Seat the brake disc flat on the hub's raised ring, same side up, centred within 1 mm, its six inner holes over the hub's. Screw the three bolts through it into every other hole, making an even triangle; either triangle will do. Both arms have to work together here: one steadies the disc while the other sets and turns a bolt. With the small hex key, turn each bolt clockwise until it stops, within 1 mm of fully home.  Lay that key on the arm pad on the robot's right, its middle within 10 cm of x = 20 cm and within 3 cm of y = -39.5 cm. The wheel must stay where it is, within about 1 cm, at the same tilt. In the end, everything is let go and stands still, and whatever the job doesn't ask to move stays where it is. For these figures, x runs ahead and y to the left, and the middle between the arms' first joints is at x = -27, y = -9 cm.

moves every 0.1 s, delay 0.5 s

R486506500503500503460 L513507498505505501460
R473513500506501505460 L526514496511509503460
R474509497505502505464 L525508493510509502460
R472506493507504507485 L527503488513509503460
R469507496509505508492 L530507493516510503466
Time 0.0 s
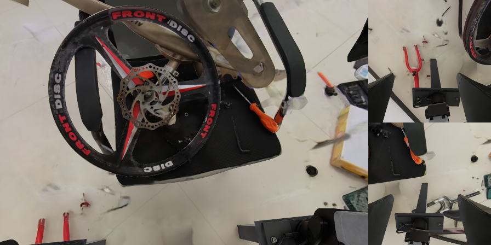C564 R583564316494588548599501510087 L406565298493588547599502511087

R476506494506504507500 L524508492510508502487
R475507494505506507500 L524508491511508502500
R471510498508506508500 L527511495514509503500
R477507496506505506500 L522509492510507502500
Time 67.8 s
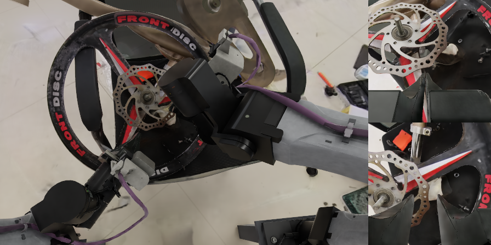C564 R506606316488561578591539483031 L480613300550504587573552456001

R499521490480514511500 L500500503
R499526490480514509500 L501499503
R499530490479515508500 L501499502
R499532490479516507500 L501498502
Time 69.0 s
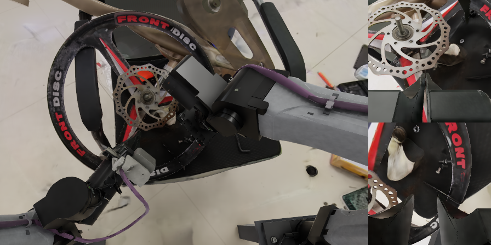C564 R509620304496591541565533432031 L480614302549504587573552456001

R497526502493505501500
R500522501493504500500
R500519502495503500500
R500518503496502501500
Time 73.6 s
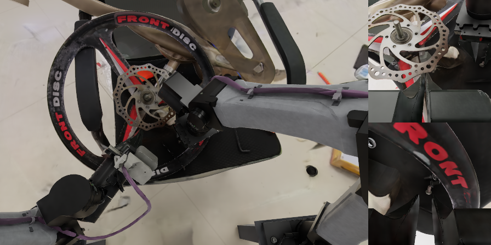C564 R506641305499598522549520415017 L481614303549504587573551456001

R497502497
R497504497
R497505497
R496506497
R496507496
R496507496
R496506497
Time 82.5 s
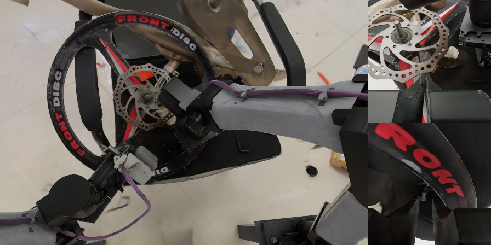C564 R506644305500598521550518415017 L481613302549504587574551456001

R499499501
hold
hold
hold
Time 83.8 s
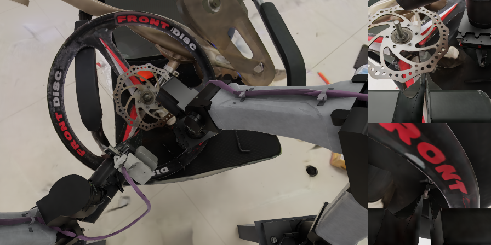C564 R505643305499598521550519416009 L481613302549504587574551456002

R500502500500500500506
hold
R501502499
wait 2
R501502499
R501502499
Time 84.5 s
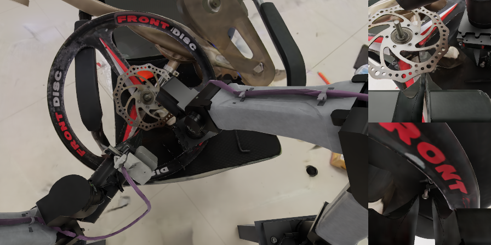C564 R505643305499598521550519416017 L481613302549504587574551456002

hold
R501502500
R501502500
R501502499
R501502499
R501502499
R501502499
R501502499
R501502499
R501502499
R501501499
hold
hold
hold
R501502500
R501503500 L501500500
R501502499
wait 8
R501501499499500499483
R501501499499500499483
R501501500499500499492
R501501500499500499492
R500501500500500499492
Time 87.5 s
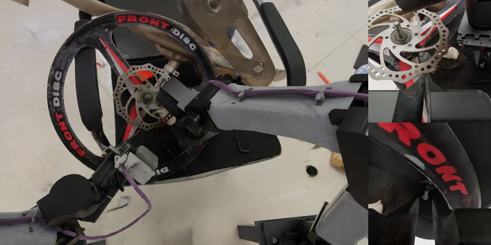C564 R505644305499598521550519416017 L481613303550504587573551456002

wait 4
R500499501
R500498501500500500492
R499497501
R499496501501500501492
R501487497
R504478493
R514468492500496501492
R518458494501492503492
R521459498502485504492
R525468502501480504492
R528480503500476503492
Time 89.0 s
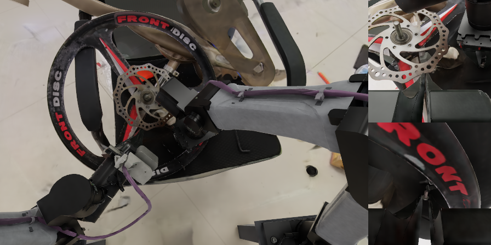C564 R506644303502598519550516415009 L481613303550504587573551456002

R528485500499473502492
R526487500500472502492
R525488501501471503492
R525492502502471504492
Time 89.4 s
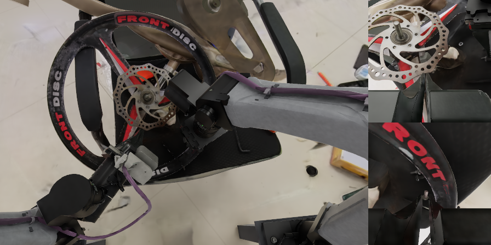C564 R512634303499598519558516420009 L481613303550504587573551456002

R524494503502471504492
R522497505504471505492
R521500506505470505492
R519502505504472505492
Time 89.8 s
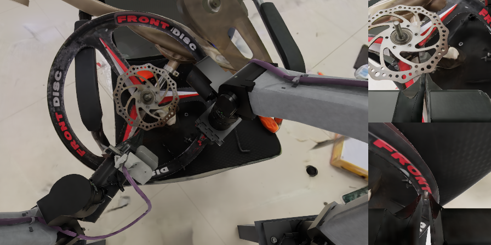C564 R521634303496599514576512436009 L481613303550504587573551456002

R516502504504476505492
R513502504504480504492
R508504501503486503492
R504505500502491503492
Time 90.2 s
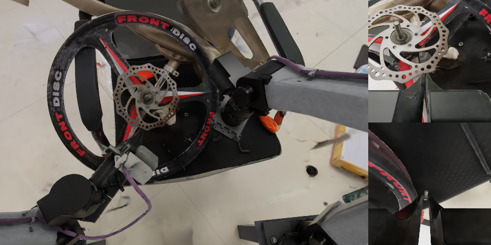C564 R530637305491599512589513456009 L481613303550504587573551456002

R502506499501494503492
R502506498500497502492
R502506498
R501506499
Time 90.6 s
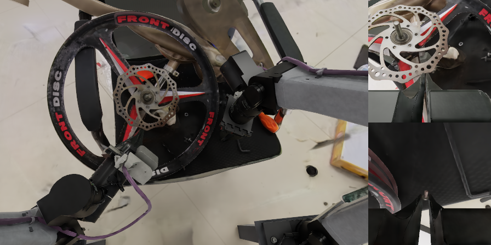C564 R534639307487598513595516475009 L481613303550504587573551456002

R501505499
R501502499
hold
hold
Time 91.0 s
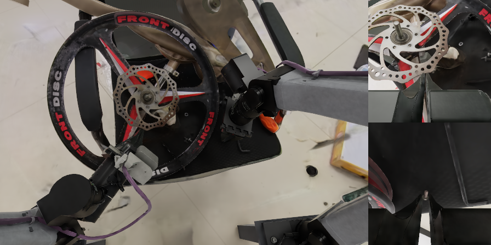C564 R535642307486598512596516479009 L481613303550504587573551456002

hold
R501499499
R501499499
R502499499
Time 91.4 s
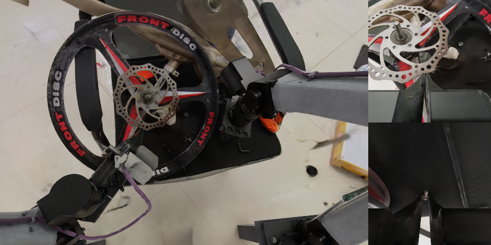C564 R535643307486598512596516479009 L481613303550504587573551456002

R502499499
R501499499501500500514
R501500499500500500511
R501499499500500500508
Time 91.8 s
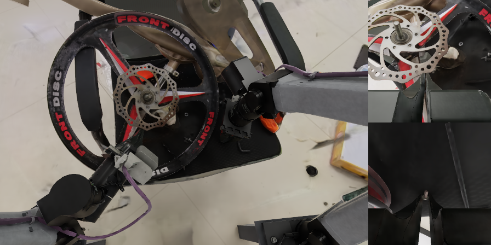C564 R534643307484598512596518479009 L481613303550504587573551456002

R504500499
R504500499
R503500499
R503500500
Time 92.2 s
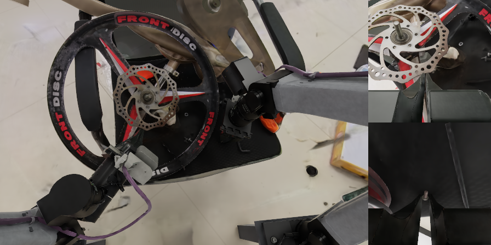C564 R534643307482598512596520480019 L481613303550504587573551456002

R503500501
R503500500
R503500500
R502500501
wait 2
R500496502501500500500
R498492503502500502500
R496488505504500503500
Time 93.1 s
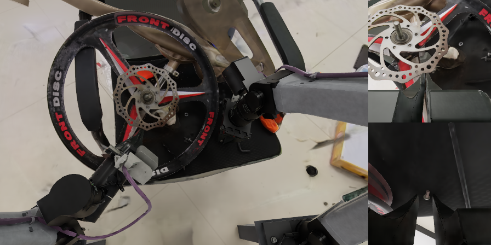C564 R534643307482598512596520480019 L481613303550504587573551456002

R494484507505500504500
R492483506508502499500
R490484505511503493500
R491485504513505488500
R490486504515506486500
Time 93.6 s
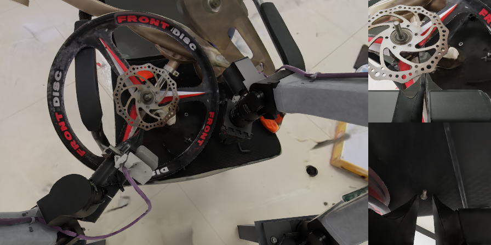C564 R535643306484598512596518480019 L481613303550504587573551456002

R492486508518508487500
R492485510521509489500
R492485510523509490500
R493487508523509491500
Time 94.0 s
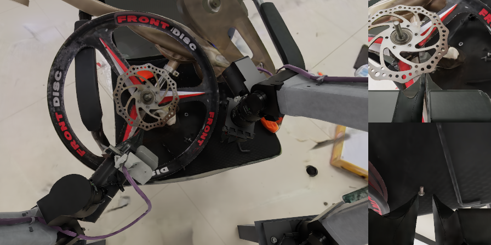C564 R536641306493598519598510481019 L481613303550504587573551456002

R494489508524508492500
R494489509525507493500
R493489509526507494500
R492490508526506495500
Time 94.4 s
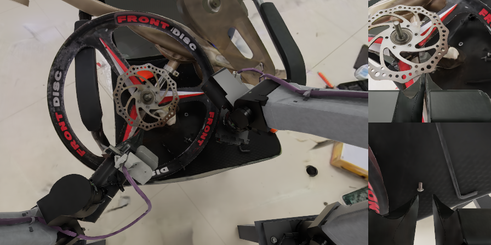C564 R536640305512593534597496478019 L481613303550504587573551456002

R492491508527506496500
R493493506526505496500
R494496506526504497500
R494497505527503498500
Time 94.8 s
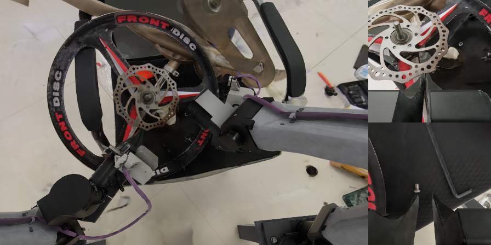C564 R537639305526581552596487473019 L481613303550504587573551456002

R493497504527501500500
R493497504527500501500
R493497503527499501500
R494497502527499501500
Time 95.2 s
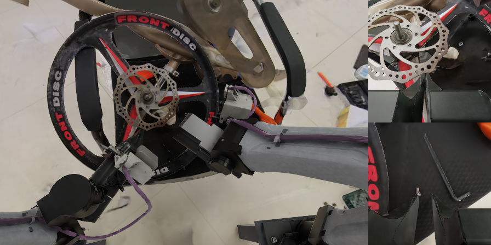C564 R536638305533564570594486468019 L481613303550504587573551456002

R493496502520499502500
R493495502512500503500
R491495503507500504500
R489498501504500505500
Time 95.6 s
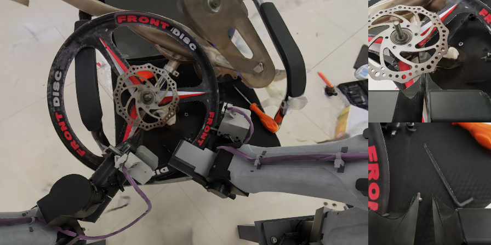C564 R537639305533543584594492467019 L481613303550504587573551456002

R489500500503499504500
R488501500502499505500
R490500500501499504500
R491499501501500504500
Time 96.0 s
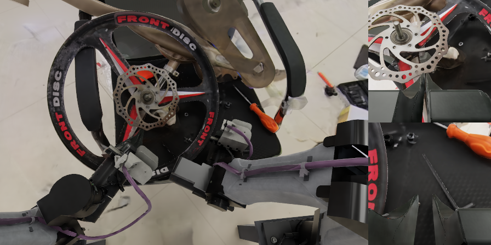C564 R538638306534529589594494466019 L481613303550504587573551456002

R492499502501500503500
R493499502
R496499501
R498499501
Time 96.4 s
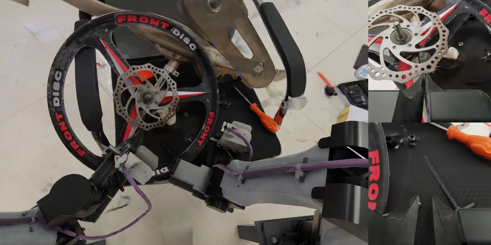C564 R537638306533528590594496467019 L481613303550504587573551456002

hold
hold
hold
R499503499
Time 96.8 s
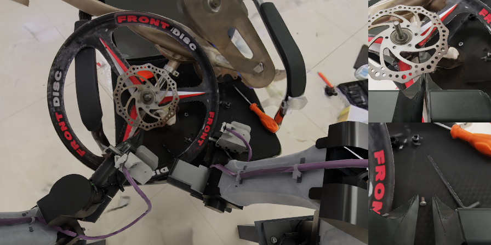C564 R535638306533528590594498466019 L481613303550504587573551456002

R499505499 L499500500
R498507498
R499508498
R499508499
R500508499
R500506500
R500503499
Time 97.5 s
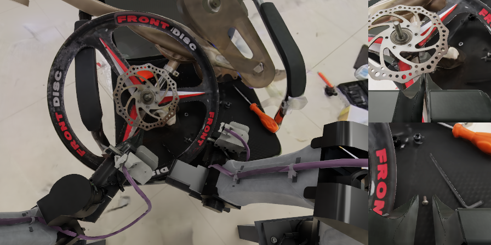C564 R535639306533528590594498467019 L481613303550504587573551456002

R501501499
hold
hold
hold
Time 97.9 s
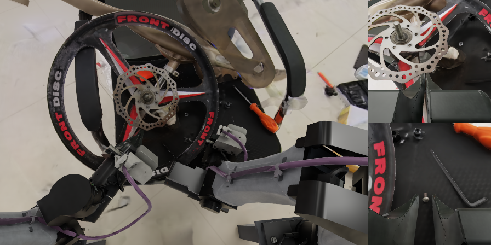C564 R534642306533528590594498467019 L481613303550504587573551456002

hold
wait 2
R502502499 L500501499
R502503499
R503503499
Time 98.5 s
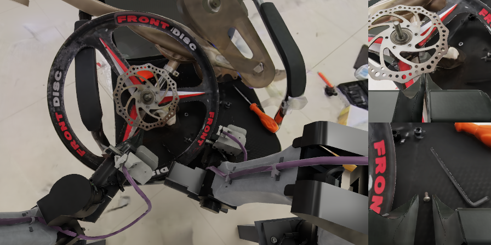C564 R534642306532528590594499466019 L481613303550504587573551456002

R503503499
R503503499
R503503499
R503503499
R503503499
R503503498
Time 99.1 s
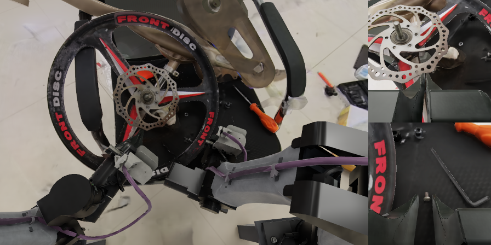C564 R534642306532527591594499467019 L481613303550504587573551456002

R504503498
R504503498
R504503498
R504502498
R503502498
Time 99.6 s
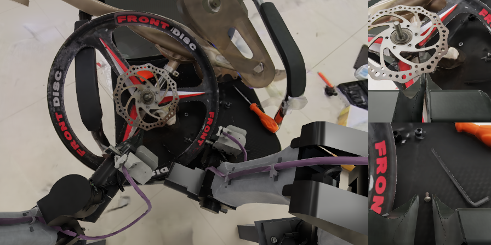C564 R534642306532527591594500467019 L481613303550504587574551456002

R502502499
R501502499
R501502499
R501502499498500499482
R501502499498500499482
R498502499498500501493
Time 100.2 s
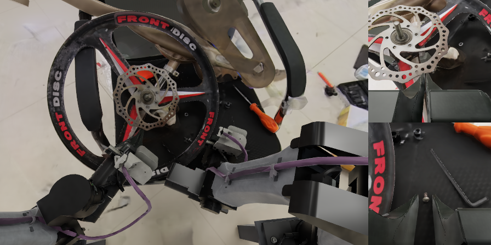C564 R534642306532526591594499466019 L481613303550504587574551456002

R498502499498500501493
R498502499499500501493
R498501500
R498501500
R498502500
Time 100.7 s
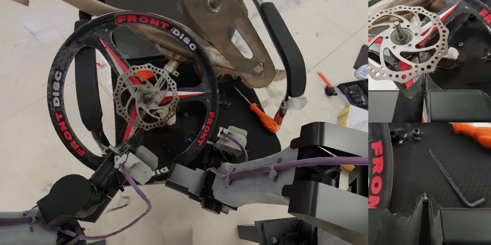C564 R535642306533526591594498467008 L481613303550504587574551456002

R498502499
R498502499
R497498500500500502493
R497493501501500503493
R496490502501500504493
R494487502502500506493
R495479502500501507493
R497471503499501507493
R491467506495501511493
R488469508492502513493
R487473509488502512493
R481473510487502514493
R477470511487501517493
